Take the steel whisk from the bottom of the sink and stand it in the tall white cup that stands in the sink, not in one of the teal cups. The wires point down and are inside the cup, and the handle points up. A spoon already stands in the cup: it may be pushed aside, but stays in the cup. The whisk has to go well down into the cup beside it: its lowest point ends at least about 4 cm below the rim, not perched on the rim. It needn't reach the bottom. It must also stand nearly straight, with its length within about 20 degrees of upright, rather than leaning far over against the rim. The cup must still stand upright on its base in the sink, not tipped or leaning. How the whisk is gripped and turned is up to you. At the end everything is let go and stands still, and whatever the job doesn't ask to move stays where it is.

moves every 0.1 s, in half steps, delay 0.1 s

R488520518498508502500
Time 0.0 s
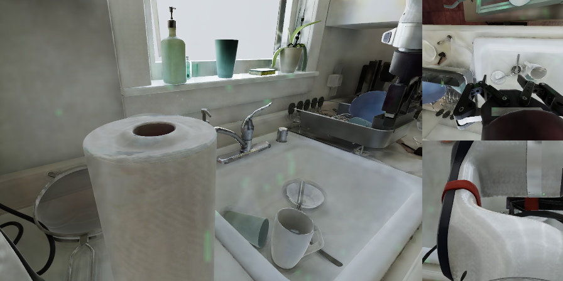C524 R614544377514598511422517440087e668452272

R476542536496516502500
R466560552494524504500
R461570564490528504495
R457572570490530504495
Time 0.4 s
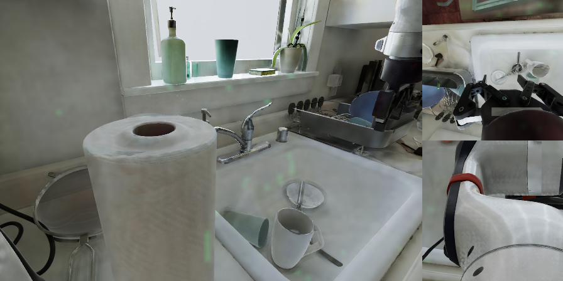C524 R611551381513599508417516446087e664450279

R455572574490532504500
R455572574490534504500
R453572572488536504500
R453572572488536504500
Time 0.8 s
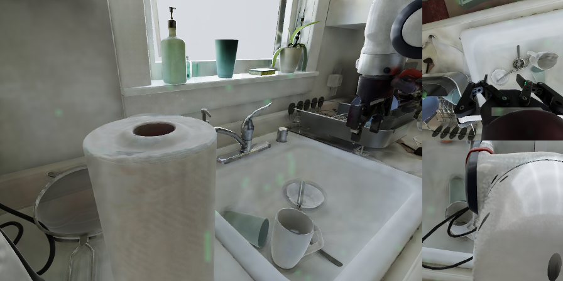C524 R605562390512599502410512458082e654447294

R453572572490538506495
R455574572490538506495
R457572566490538506500
R459574564490540506500
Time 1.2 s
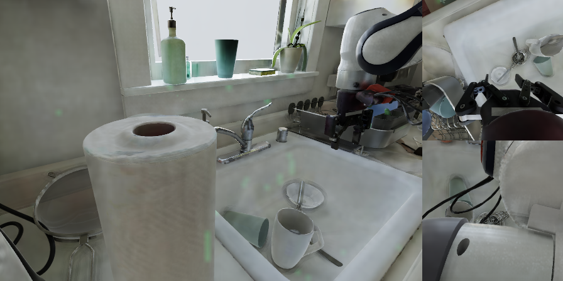C524 R600573398509599495404508474077e646448310

R457576564488542506500
R462564556490536504500
R462568556490538504494
R462572554490542506494
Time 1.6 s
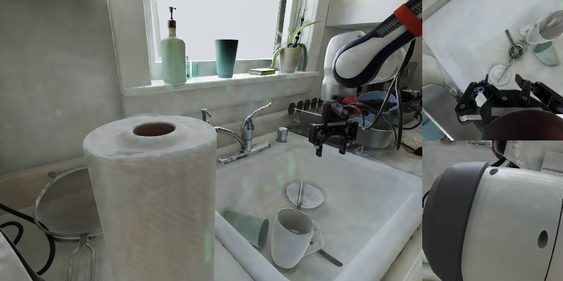C524 R595583404506599488401505491076e639452323

R468556544492536506495
R470562542490538506500
R470564540488542506500
R476548534492534504500
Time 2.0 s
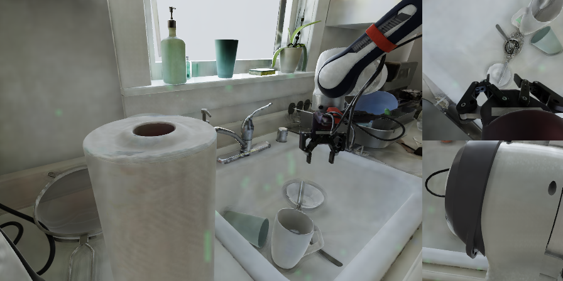C524 R591592408500598483400502509071e634457333

R478550532492536504495
R478548526492538504495
R478542524492536504500
R482540520494528504500
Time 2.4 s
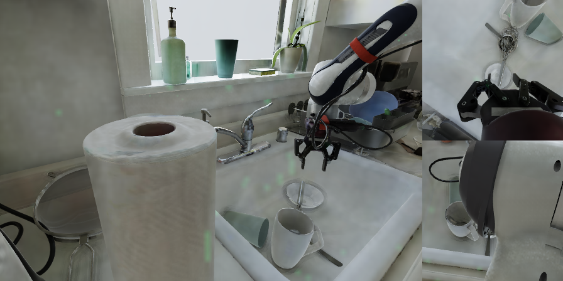C524 R588600411496598479403501526066e631461339

R486534516494522504500
R488530512496518504500
R490524512498516502500
R490520510498514502500
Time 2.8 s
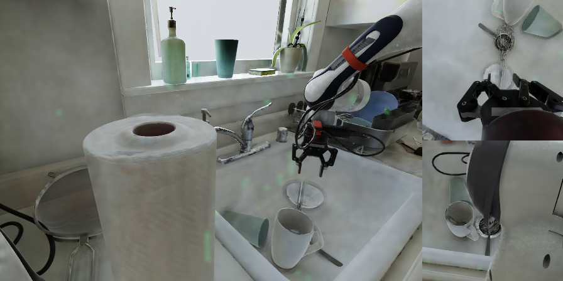C524 R587605411493597477406501533066e630464343

R488518510498514502500
R488518508498514502500
R488518508498512502500
R490512508498510502500
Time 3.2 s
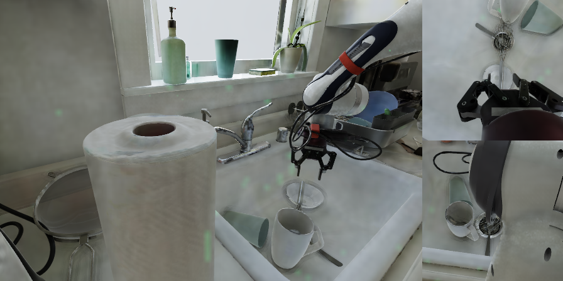C524 R587607411492597476407501537066e629465344

R490508510498508502500
R490502510500508502500
R492500510500506502500
R492500508500506502500
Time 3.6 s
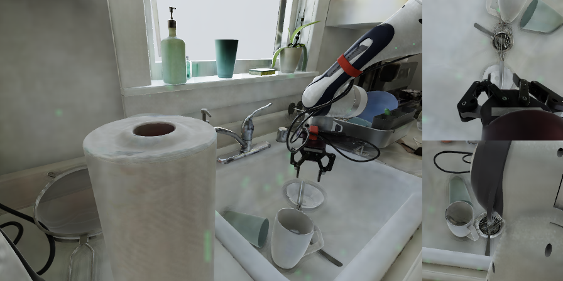C524 R587609411491597476408501538066e629466345

R492500508500506502500
R494500506
R496500504
hold
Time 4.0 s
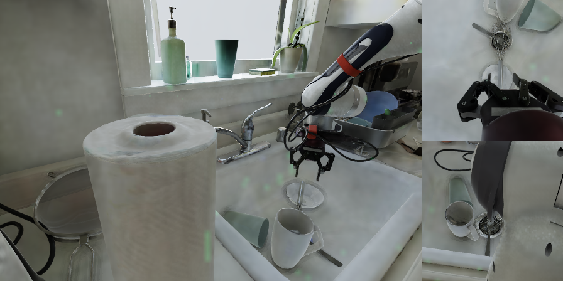C524 R586608412490597476409501540066e629466345

hold
hold
hold
hold
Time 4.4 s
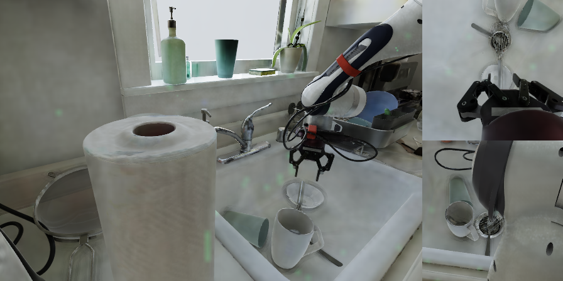C524 R586609412490597476409500541066e629467346

hold
R496530496500500500492
R492558490500500500492
R490576486500500500494
R490590482500500500493
R490592482500500500493
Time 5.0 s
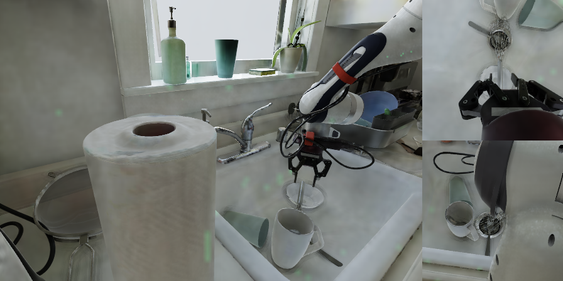C524 R584615411490597477409500542057e627470348

R492578484500500500488
R494564486500498500494
R494544492500498500492
R494530496
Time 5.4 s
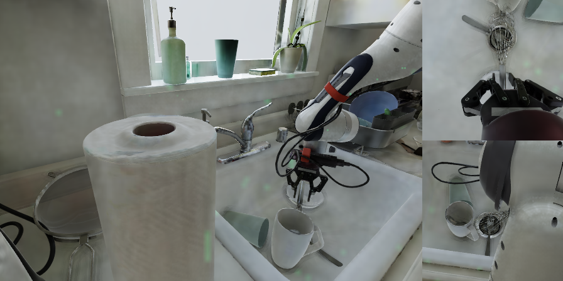C524 R583629408490597476410501543044e624476353

R496516500500496502492
R498506502500496502494
hold
hold
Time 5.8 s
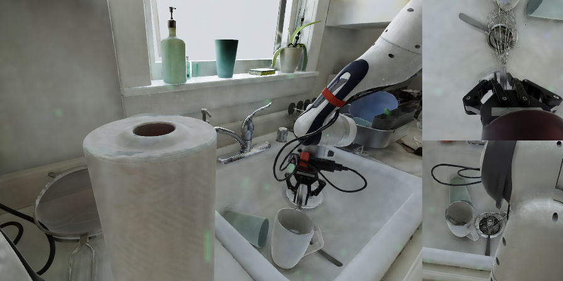C524 R582630408489596476410501543035e624478355

hold
hold
hold
hold
hold
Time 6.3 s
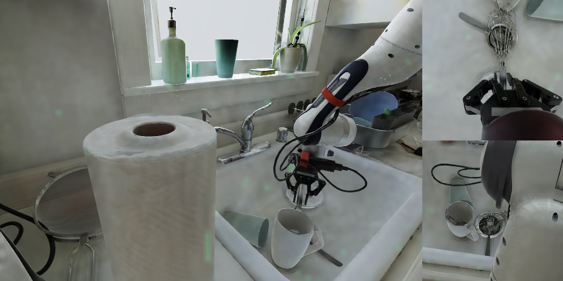C524 R582630408489596476409500542035e624478355

hold
R502500500500500498464
R502500500500500498464
R502500500500500498467
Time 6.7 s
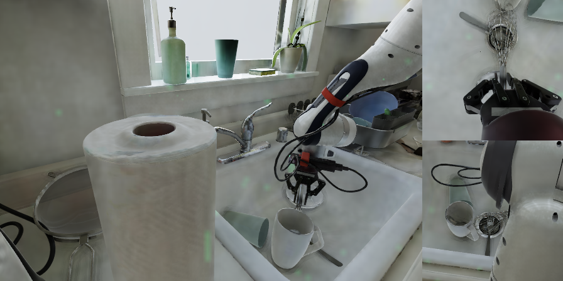C524 R582630408489596476409500542022e623478355

R502500500500500498478
R502500500500500498480
R502500500500500498480
R502500500500500498480
hold
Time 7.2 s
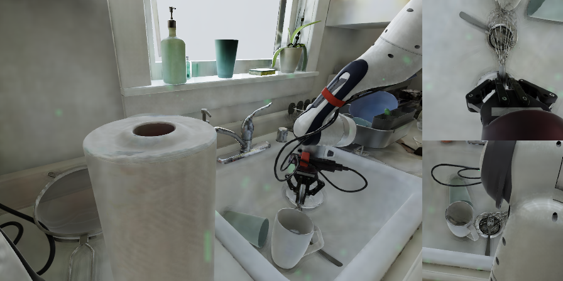C524 R582630408489596476409500541019e623478354

hold
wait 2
R502488504502500498490
R502476508506500498490
R502448518512498496490
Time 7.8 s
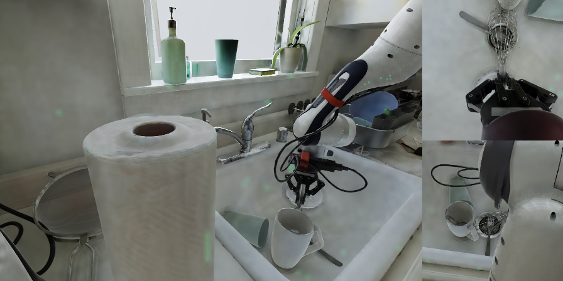C524 R582630408490597477409500541019e623477354

R502420526518498494490
R500426520516498496490
R500442506512500498490
R504464492506502498490
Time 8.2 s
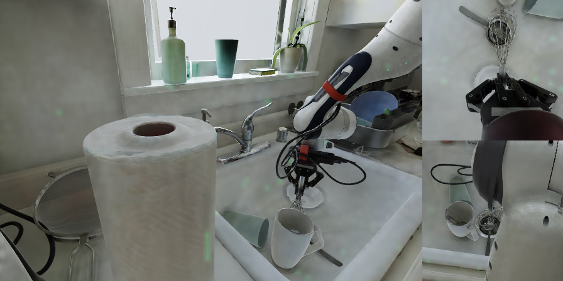C524 R582624413492598482408499540019e623475351

R508480486
R508486486
R506486488
R504484492
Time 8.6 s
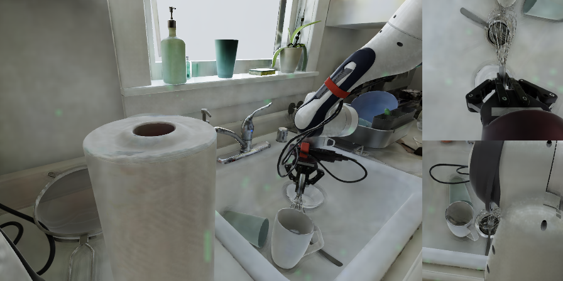C524 R583622413492598483408500540019e623473350

R500486494
R498492496
R498496498
hold
